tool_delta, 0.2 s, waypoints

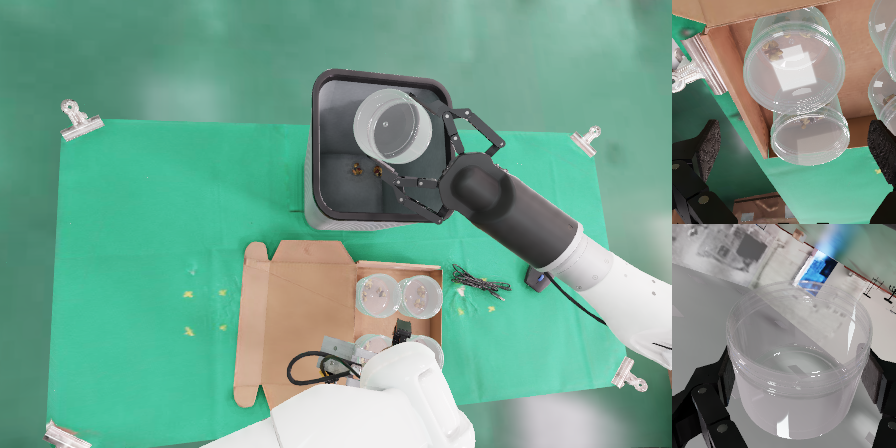R 164 454 204, -81 9 58, -45 54 -71, 80. L 255 729 -111, 29 96 -7, 26 -1 97, 97. Camera 850, 21 96 18, 98 -21 0

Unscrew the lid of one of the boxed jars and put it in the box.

R496500500500499500482 L500500500
